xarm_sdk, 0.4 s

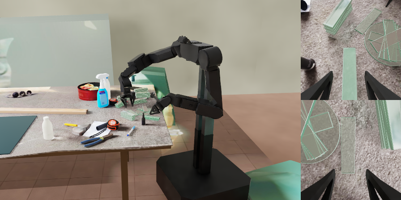R 427 -208 47, -6 30 -95, 97 24 2, 53. L 312 -7 58, 57 -43 -69, -61 -79 -2, 53. Camera 927 1698 809, -31 -89 -34, -94 33 0
right.set_servo_cartesian([427.2, -208.1, 46.8, 178.8, -17.9, 104.4])
right.set_gripper_position(450)
left.set_servo_cartesian([312.4, -7.2, 57.7, -178.8, -46.0, -38.7])
left.set_gripper_position(454)

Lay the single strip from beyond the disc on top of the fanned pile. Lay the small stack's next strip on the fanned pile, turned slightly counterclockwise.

right.set_servo_cartesian([422.6, -206.4, 27.1, 179.6, -18.5, 103.8])
right.set_gripper_position(463)
left.set_servo_cartesian([316.6, -11.1, 40.6, -178.8, -45.2, -38.9])
left.set_gripper_position(461)
